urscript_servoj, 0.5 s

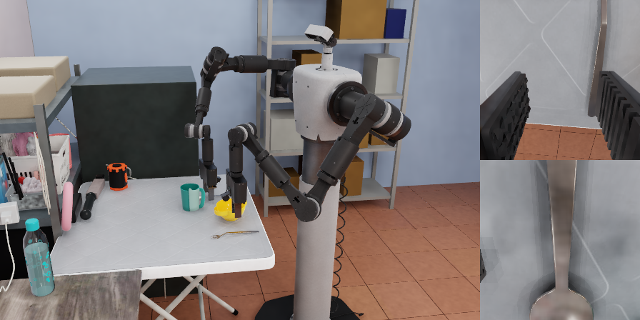R joints 4 99 -42 -64 116 55 -116, 482 -114 27, 0 0 -100, 1 100 0, 80. L joints -122 -91 130 -109 -26 132 -48, 485 268 118, 0 1 -100, -10 -99 -1, 35. Camera 977 1683 861, -32 -88 -34, -94 34 0
servoj([0.0693, 1.7283, -0.7296, -1.1132, 2.0190, 0.9602, -2.0205]) # right
rq_move(0) # right
servoj([-2.1237, -1.5796, 2.2759, -1.9022, -0.4554, 2.2992, -0.8382]) # left
rq_move(143) # left

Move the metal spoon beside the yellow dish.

servoj([0.0461, 1.7126, -0.6943, -1.1148, 1.9700, 0.9781, -2.0042]) # right
servoj([-2.1196, -1.5794, 2.2783, -1.8993, -0.4564, 2.2963, -0.8351]) # left
